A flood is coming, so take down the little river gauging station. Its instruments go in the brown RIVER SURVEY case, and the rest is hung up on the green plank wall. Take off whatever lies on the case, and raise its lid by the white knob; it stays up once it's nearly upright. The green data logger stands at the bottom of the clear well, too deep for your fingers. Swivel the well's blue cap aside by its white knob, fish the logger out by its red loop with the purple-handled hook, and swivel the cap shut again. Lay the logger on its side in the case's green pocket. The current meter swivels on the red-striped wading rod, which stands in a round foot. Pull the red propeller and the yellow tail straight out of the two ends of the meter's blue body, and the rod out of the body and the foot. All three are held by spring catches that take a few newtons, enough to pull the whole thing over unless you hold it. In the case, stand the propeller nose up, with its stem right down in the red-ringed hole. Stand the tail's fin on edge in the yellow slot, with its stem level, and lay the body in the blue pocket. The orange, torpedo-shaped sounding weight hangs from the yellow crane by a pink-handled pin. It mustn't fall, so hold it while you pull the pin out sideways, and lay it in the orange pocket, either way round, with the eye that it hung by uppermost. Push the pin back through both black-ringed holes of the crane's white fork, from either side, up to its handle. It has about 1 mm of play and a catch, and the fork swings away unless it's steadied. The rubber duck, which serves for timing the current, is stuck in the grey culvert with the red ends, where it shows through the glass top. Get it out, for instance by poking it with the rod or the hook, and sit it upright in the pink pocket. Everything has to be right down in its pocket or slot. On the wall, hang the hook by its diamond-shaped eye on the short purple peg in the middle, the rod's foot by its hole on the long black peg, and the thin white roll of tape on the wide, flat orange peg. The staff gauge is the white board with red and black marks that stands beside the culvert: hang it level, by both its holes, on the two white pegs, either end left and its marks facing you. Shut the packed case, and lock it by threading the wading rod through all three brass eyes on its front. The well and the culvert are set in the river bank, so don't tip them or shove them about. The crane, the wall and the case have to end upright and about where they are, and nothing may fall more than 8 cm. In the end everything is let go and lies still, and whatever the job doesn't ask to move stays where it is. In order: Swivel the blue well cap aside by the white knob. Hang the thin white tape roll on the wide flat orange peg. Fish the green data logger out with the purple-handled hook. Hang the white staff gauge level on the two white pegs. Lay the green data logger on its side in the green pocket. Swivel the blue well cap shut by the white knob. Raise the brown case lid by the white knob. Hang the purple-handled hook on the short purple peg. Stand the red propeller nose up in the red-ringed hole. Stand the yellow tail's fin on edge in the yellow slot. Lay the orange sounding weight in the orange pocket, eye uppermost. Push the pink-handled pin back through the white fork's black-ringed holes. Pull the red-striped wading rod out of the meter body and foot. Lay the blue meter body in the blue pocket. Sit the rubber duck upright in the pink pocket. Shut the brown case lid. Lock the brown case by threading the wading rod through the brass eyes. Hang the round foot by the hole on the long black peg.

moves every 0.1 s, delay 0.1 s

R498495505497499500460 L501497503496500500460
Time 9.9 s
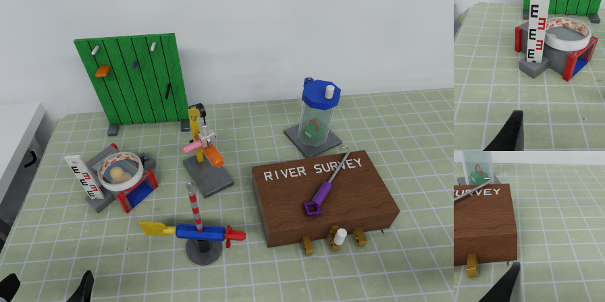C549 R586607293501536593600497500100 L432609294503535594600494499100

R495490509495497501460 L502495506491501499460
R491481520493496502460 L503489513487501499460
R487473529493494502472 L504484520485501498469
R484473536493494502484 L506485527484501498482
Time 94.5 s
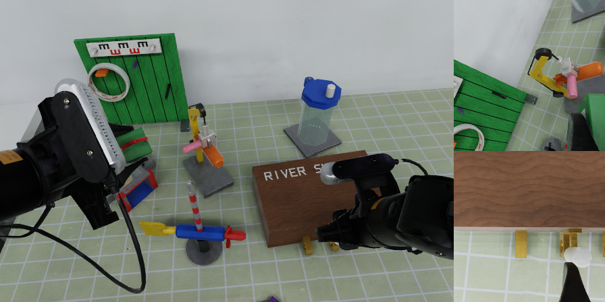C549 R543620315494591542599500515038 L466573322546552572537562431034

R501500491
R501500494
R501500497
R501499498
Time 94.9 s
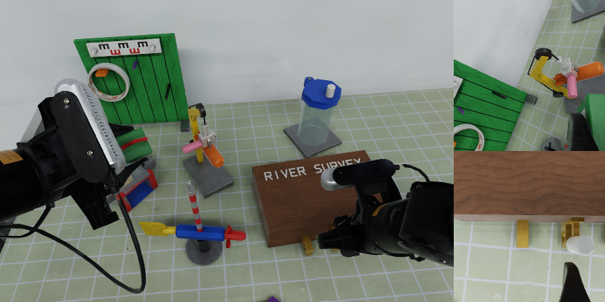C549 R543620313494591541599500515038 L466573322546552572537562431034

R501499498
R501499498
hold
hold
hold
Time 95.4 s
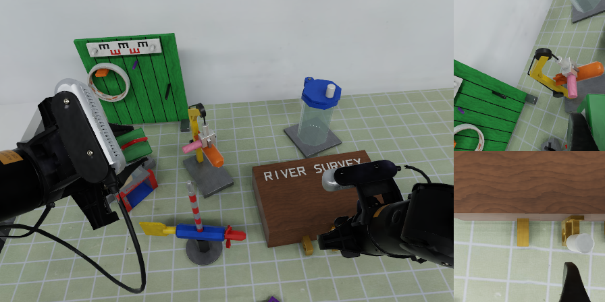C549 R544620312494591541599500514038 L466573322546552572537562431034

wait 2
R500506504
R500513507
R499521511499500500500
R498526513
R497526513
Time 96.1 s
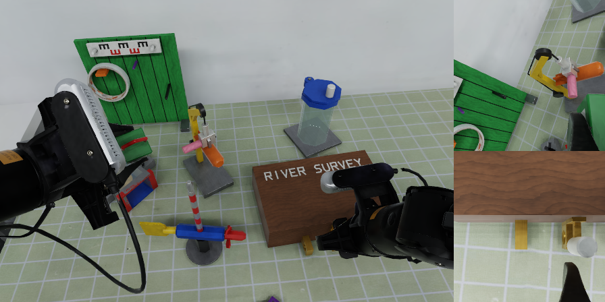C549 R544624314495591540599500514038 L466573322546552572537562431034

R497524512
R497520510
R498516509
R499511506
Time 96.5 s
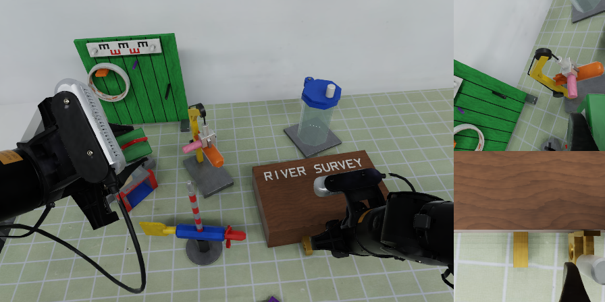C549 R543630317495591540599500514038 L466573322546552572537562431034

R499507504
R500505502
R500504502
R500504502
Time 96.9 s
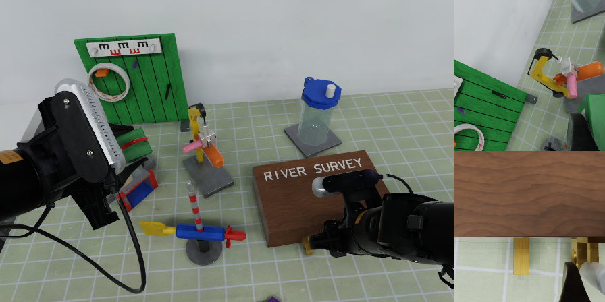C549 R543632318494591540599500514038 L466573322546552572537562431034

R500503502
R500503501500500500462
R500501501500500500462
R499501500500500500477
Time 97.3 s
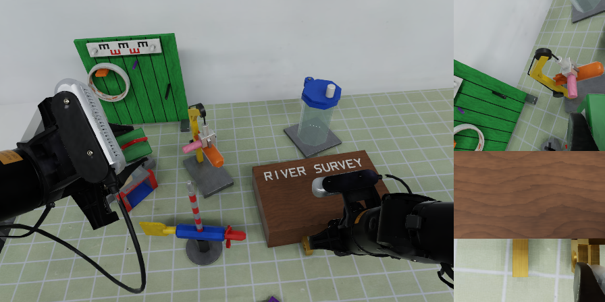C549 R543633318494591540599500514020 L466573322546552572537562431034

R500501500500500500485
R500501500500500500485
R500500500500500500485
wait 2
R500492502
R499484503501500501490
R499474506502500501490
R497465508503500501490
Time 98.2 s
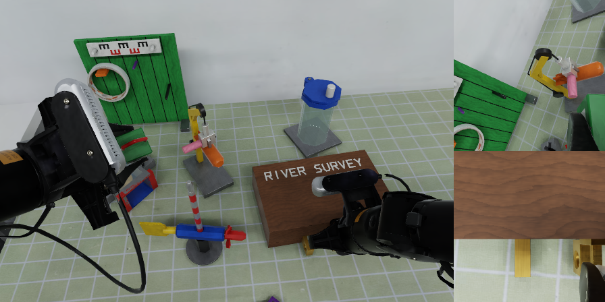C549 R543631318494591540599501514016 L466573322546552572537562431034

R497460512504500501490
R496458514504500501490
R496458517504500502490
R496457520505500502490
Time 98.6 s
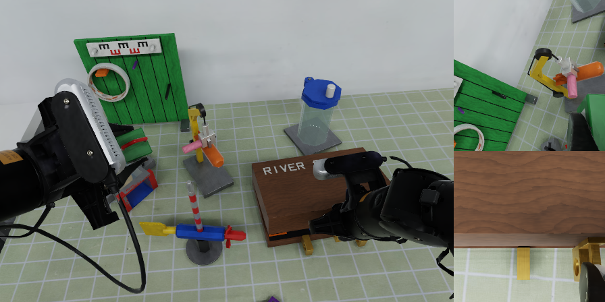C549 R542623320494591541599501513016 L466573322546552572537562431034

R497459522505500501490
R497461524505500501490
R496462526505500501490
R496464527505499501490
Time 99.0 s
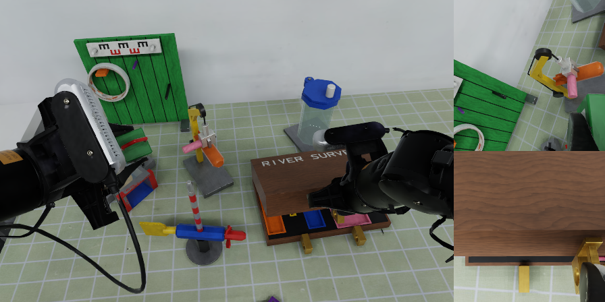C549 R541613326494590544599501513016 L466573322546552572537562431034

R496467528504499501490
R496470529504499501490
R496473530504499501490
R495475531504499501490
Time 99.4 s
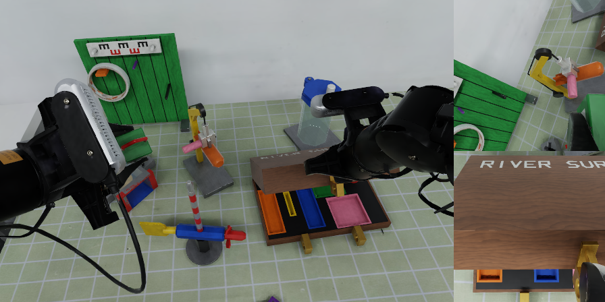C549 R540604335493588547599501513016 L466573322546552572537562431034

R495478532503499501490
R495480532503499501490
R495483532
R495486533502499500490
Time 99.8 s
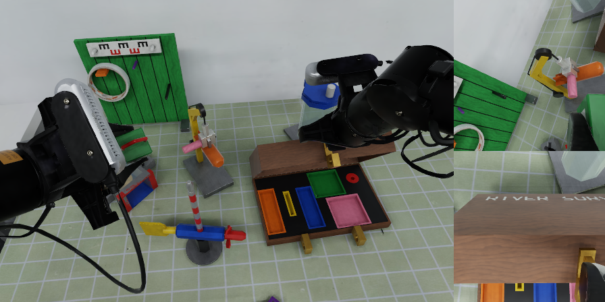C549 R539598345493586550599501513016 L466573322546552572537562431034

R495488533502499500490
R495490532502499501490
R495493531502499501490
R495495532502499500490
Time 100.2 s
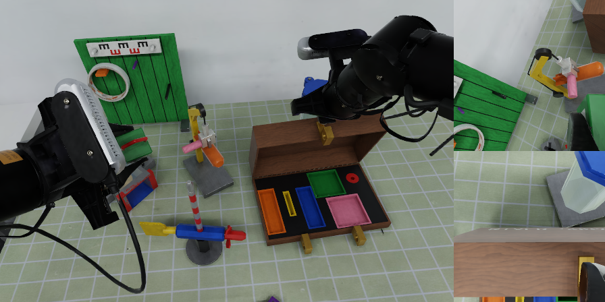C549 R537595358492584553599501513016 L466573322546552572537562431034

R495498531
R495500529502499500490
R496501521
R496501516
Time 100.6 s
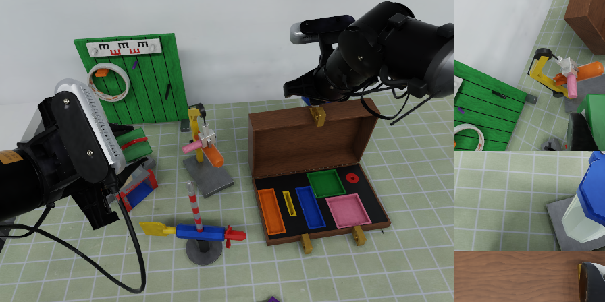C549 R536595368492583556599501513016 L466573322546552572537562431034

R498500508500499500523
R498499503499499500523
R499498499499499500518
R498495499
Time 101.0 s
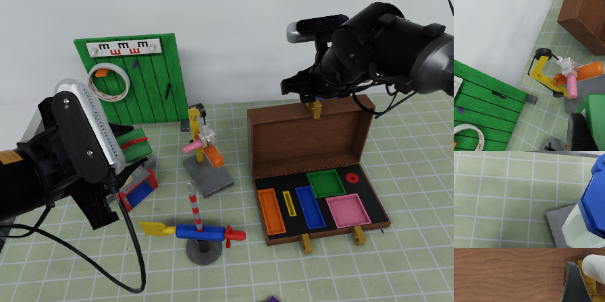C549 R536597371492583555599500513037 L466573322546552572537562431034

R498493499
R497492499
R498493499
R499485493
